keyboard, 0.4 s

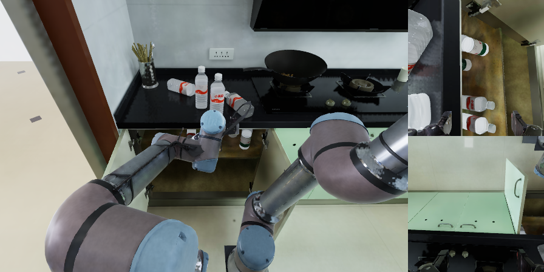R 539 186 411, 10 87 49, -99 10 3, 88. L 66 603 704, 11 73 67, -2 67 -74, 80. Camera 583, 1 66 75, 100 -1 0

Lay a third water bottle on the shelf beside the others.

L> d4 r112 w32 k6 e27 j25
